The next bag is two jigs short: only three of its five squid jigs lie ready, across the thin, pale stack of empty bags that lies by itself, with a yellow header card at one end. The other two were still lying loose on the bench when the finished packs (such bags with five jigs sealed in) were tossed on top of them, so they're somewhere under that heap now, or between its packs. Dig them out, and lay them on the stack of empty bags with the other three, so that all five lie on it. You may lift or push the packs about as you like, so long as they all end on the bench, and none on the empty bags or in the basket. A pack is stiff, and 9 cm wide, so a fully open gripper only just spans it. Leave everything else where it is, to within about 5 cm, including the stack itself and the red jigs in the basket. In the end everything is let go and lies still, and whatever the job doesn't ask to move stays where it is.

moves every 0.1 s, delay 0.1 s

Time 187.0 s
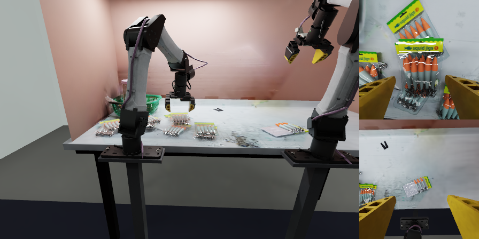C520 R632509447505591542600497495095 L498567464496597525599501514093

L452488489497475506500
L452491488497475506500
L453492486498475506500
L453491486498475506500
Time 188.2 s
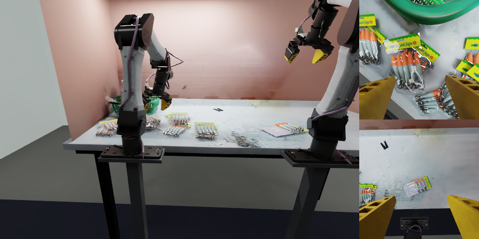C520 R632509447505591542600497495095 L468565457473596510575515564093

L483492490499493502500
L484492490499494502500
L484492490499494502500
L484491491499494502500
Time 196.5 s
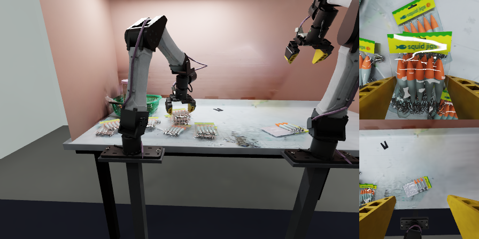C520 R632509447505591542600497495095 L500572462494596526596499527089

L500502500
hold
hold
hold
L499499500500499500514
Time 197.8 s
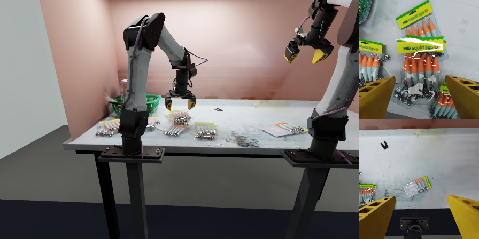C520 R632509447505591542600497495095 L499565462493597525597501524093

L455493485499507507500
L456497487499508507500
L457496489500509507500
L457495491501509507500
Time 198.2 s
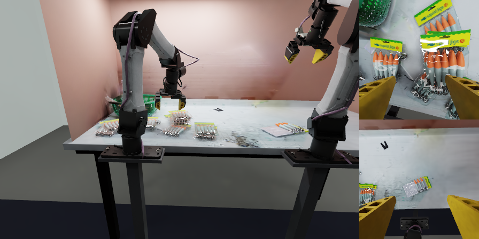C520 R632509447505591542600497495095 L485564457490597522598506519093

L458494493502510507500
L471493498503508505500
L474494499503507505500
L476495499504506505500
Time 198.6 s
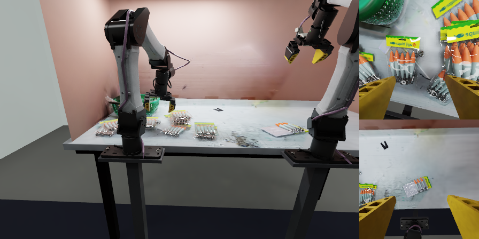C520 R632509447505591542600497495095 L474565454487597521599511512093

L475496497503506505500
L480494500504504504500
L484494502504503503500
L485496502504503503500
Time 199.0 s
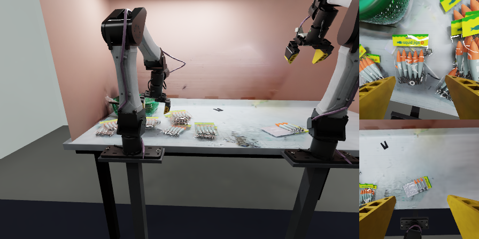C520 R632509447505591542600497495095 L468566452485597521599514506093

L484497501504502503500
L485496501504501502500
L487495502504501502500
L488494502504501502500
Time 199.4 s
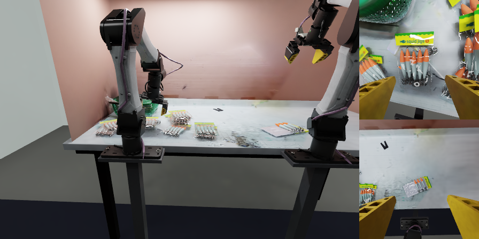C520 R632509447505591542600497495095 L465567451484596521599515504093

L488495502504501502500
L489495501504501502500
L492494502504500502500
L494493503504500501500
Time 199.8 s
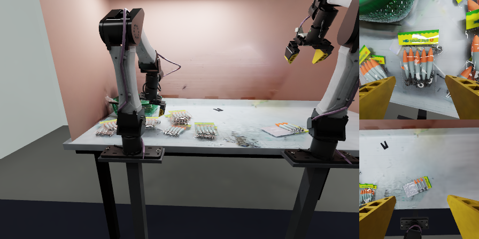C520 R632509447505591542600497495095 L462568451484596522599516502093

L496492504504500501500
L495492503504499501500
L496492503503499501500
L496492503503499501500
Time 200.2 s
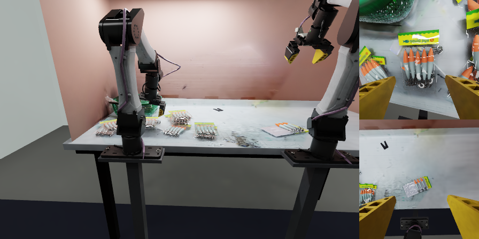C520 R632509447505591542600497495095 L462568451484596522599516501093

L496493502503499501500
L497495502
L498497501
hold
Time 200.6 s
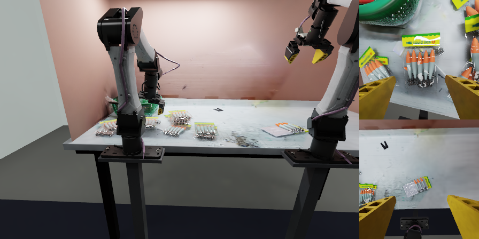C520 R632509447505591542600497495095 L461566452483595525599517503093

hold
hold
L501508499
L501515497
L501522495500501500500
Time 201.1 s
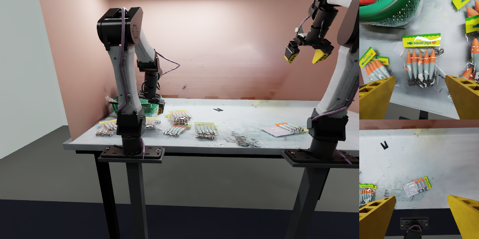C520 R632509447505591542600497495095 L461566452483595525599517503093

L502525495
L502517499
L503514502
L502515503
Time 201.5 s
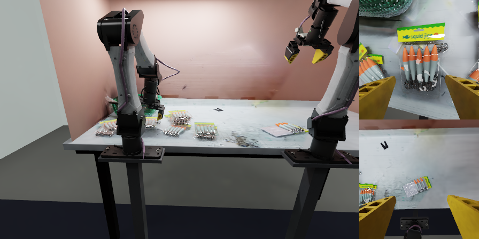C520 R632509447505591542600497495095 L461572450483595526599517503093

L500516501
L498516499
L498512500499501498500
L497511500499501497500
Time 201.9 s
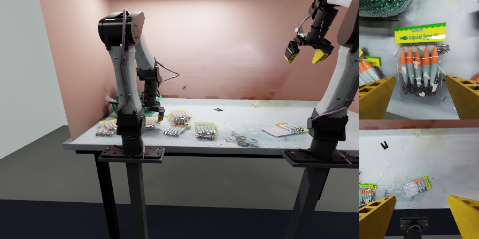C520 R632509447505591542600497495095 L460575450483595527599517503093

L498511499498501495500
L501512498498502492500
L502512498498502490500
L503513497498502488500
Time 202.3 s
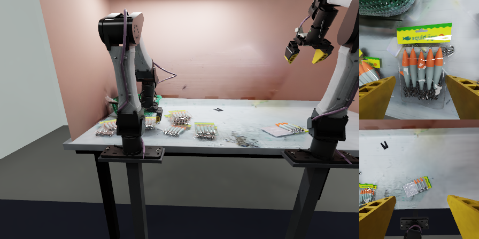C520 R632509447505591542600497495095 L458576451486595527599514504093

L505512498498503487500
L507512498498503487500
L508510498498503490500
L509509498498503493500
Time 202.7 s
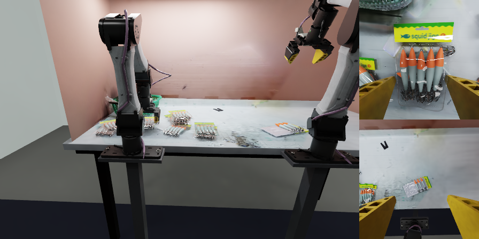C520 R632509447505591542600497495095 L457578451494596528600505504093

L508508498498503495500
L507508498498502496500
L507508497497502496500
L506508497497501496500
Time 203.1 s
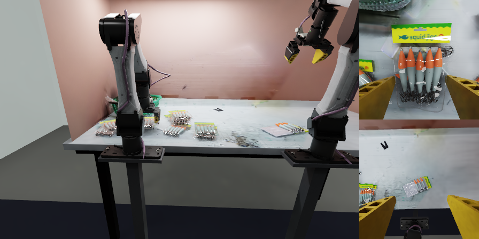C520 R632509447505591542600497495095 L457579451497596528600503503093

L505506497498501497500
L504503498
L503501499
hold
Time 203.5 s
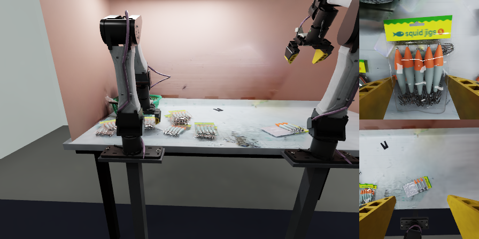C520 R632509447505591542600497495095 L458580450499597526600501502093

hold
hold
hold
L500500500500500500460
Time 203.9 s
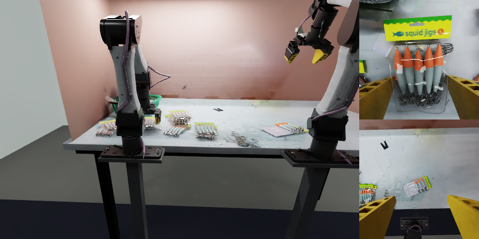C520 R632509447505591542600497495095 L459580450500597526600500502093

L499500500500500500460
L499500500500500500460
L500500500500500500460
L500500500500500500460
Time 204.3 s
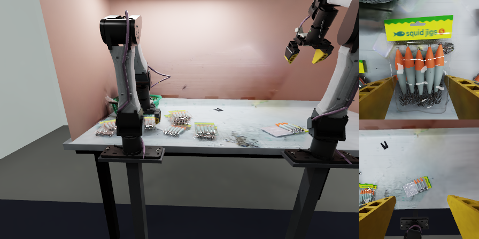C520 R632509447505591542600497495095 L459580450500597526600500502090

L501486497
L502472494500499500490
L503458492500497500490
L503448495501496500490
L513451498501495500490
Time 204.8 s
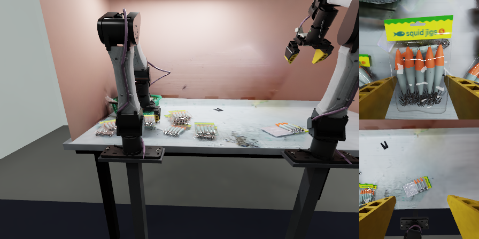C520 R632509447505591542600497495095 L459574448500597525600499502090

L521459496499494500490
L531474497498493501490
L534483501498491501490
L535489506500490502490
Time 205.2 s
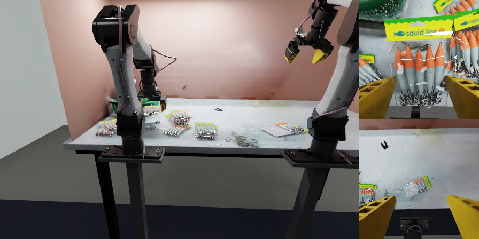C520 R632509447505591542600497495095 L470563449502597526600497502090

L534493511500489502490
L533494513501488503490
L534492515502488503490
L534491516503488503490
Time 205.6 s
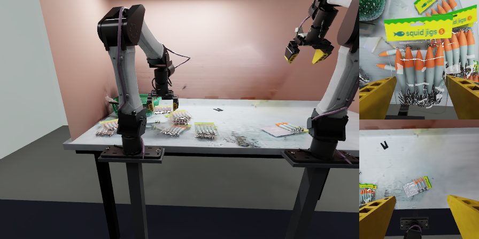C520 R632509447505591542600497495095 L482564450501597523600497506090

L534492516503488502490
L520492512503489502490
L517494510503490503490
L515495510502491503490
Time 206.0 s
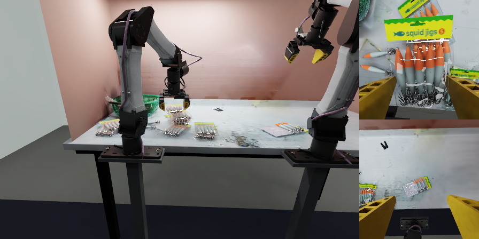C520 R632509447505591542600497495095 L494564453500597523599497512090

L519495511502493503490
L514495509503494503490
L506499507503494503490
L501502506503495503490
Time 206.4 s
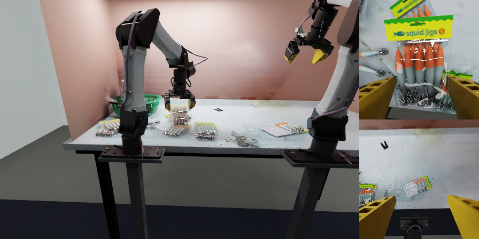C520 R632509447505591542600497495095 L500564455499597523599497515090

L500504507503496503490
L500505507503497503490
L501505506503497503490
L500507505503497503490
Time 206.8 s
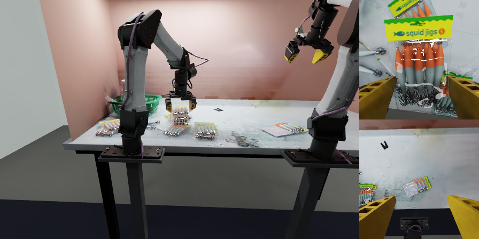C520 R632509447505591542600497495095 L501566455499597523598497517090

L500508504503497504490
L499507504503497504490
L498504504503497504490
L497501504503498503490
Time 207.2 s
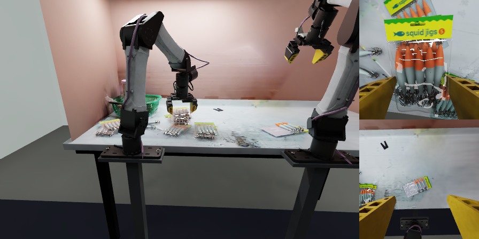C520 R632509447505591542600497495095 L502569456498597524598497518090

L496500503502498503490
L496500503502498503490
L496500503502498503490
L497500503502498503490
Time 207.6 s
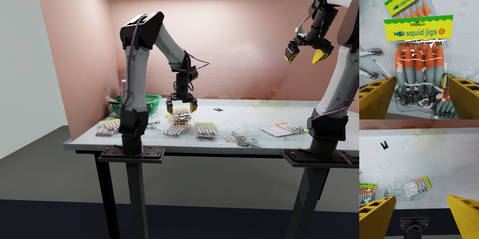C520 R632509447505591542600497495095 L502569456498597524598498518090

L498500502
L498500501
hold
hold
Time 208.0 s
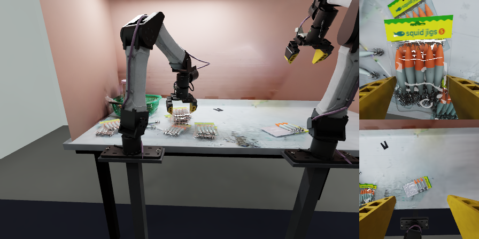C520 R632509447505591542600497495095 L502569456496597525598499520090

hold
hold
hold
L500499500500500500514
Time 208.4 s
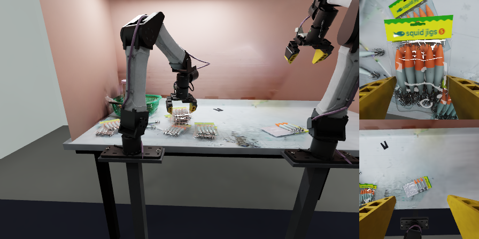C520 R632509447505591542600497495095 L501569456495597526598500520090

L500498500500500500505
L500488500500500500505
L501478500
L497468499500496500500
